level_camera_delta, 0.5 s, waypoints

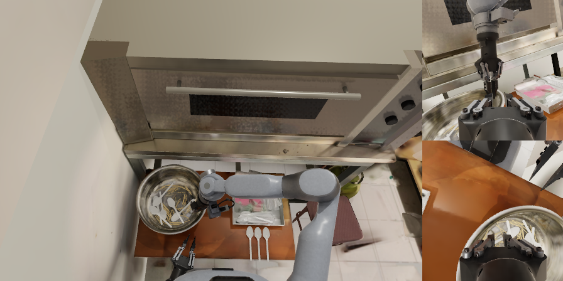R -39 1174 306, -24 97 -5, -90 -24 -36, 17. L -51 1125 189, 33 11 94, 91 24 -34, 24. Camera 1316, 2 87 50, 100 -2 0

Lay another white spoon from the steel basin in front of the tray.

R414586538500482515501 L500500500500500500501
